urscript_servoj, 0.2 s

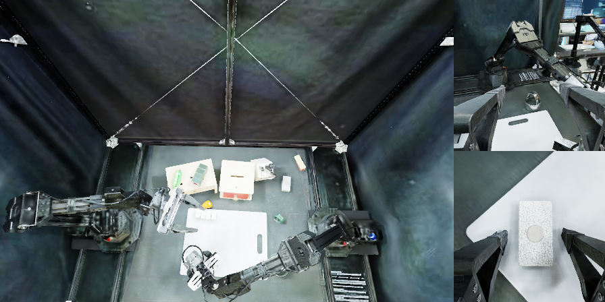R joints 24 46 -23 -44 60 90, -124 113 20, 46 45 -77, 71 -71 1, 61. L joints 15 -31 51 55 -39 -53, -15 88 324, -28 -96 5, -96 29 6, 61. Camera -168 8 1128, 45 -1 -89, 2 -100 2
servoj([0.4161, 0.8021, -0.4010, -0.7748, 1.0402, 1.5762]) # right
rq_move(0) # right
servoj([0.2591, -0.5353, 0.8965, 0.9642, -0.6851, -0.9201]) # left
rq_move(0) # left

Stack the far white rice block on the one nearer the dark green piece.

servoj([0.4117, 0.7871, -0.4118, -0.7726, 1.0440, 1.5722]) # right
rq_move(156) # right
